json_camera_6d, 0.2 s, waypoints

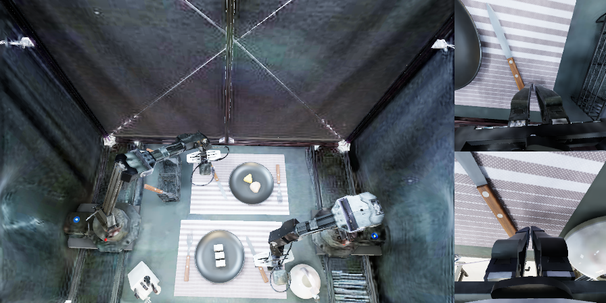R 180 479 1109, 5 79 61, 99 -12 8, 0. L -102 82 1304, 1 64 77, -99 13 -9, 0. Camera 1238, 2 -44 -90
{"right": {"position": [0.180, 0.479, 1.109], "rotation": [-0.135, -0.602, 0.787, 0.990, -0.123, 0.076], "gripper": 0.000}, "left": {"position": [-0.102, 0.082, 1.304], "rotation": [0.161, 0.756, -0.635, -0.987, 0.132, -0.093], "gripper": 0.000}}

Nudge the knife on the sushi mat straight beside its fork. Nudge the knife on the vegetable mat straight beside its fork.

{"right": {"position": [0.179, 0.483, 1.118], "rotation": [-0.020, -0.635, 0.772, 1.000, 0.001, 0.026], "gripper": 0.000}, "left": {"position": [-0.103, 0.084, 1.311], "rotation": [0.039, 0.758, -0.651, -0.999, 0.025, -0.031], "gripper": 0.000}}
